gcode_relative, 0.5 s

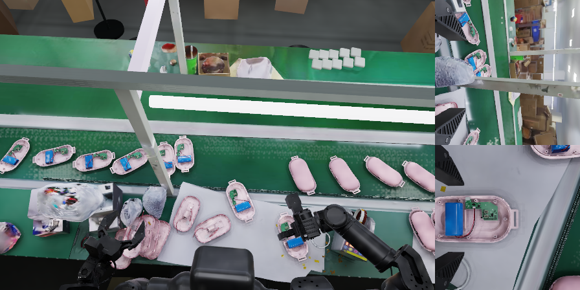R 263 -316 47, 0 -1 -100, 35 -94 1, 108. L 266 339 218, 91 -28 -30, -28 -96 2, 108. Camera 42 6 1247, 47 3 -88, 7 -100 1

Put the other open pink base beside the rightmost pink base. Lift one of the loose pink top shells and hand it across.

T1 G91 G1 X33.1 Y55.7 Z0.3 A0.5 B-0.2 C1.3 S107.8
T2 G91 G1 X29.5 Y-32.0 Z-30.1 A2.4 B10.7 C-2.2 S107.8
